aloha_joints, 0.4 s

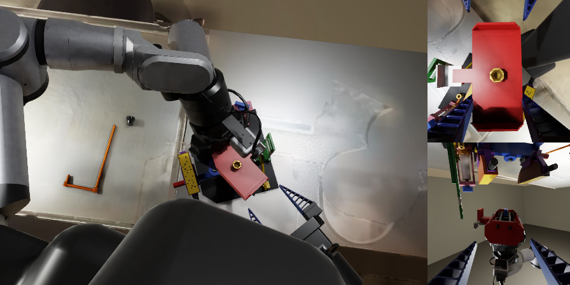R joints 10 -75 48 -125 -30 -27 87, 225 -92 271, 53 81 -24, -83 55 1, 85. L joints -85 55 -79 -101 -67 -64 -33, 286 24 262, -31 -40 -86, -88 45 11, 70. Camera 140 -1 973, 23 9 -97, 35 -94 0
[-1.481, 0.951, -1.383, -1.759, -1.162, -1.112, -0.579, 0.68, 0.182, -1.308, 0.839, -2.190, -0.532, -0.479, 1.524, 0.82]

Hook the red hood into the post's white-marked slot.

[-1.507, 0.931, -1.398, -1.791, -1.256, -1.079, -0.541, 0.29, 0.181, -1.308, 0.841, -2.188, -0.531, -0.479, 1.525, 0.83]
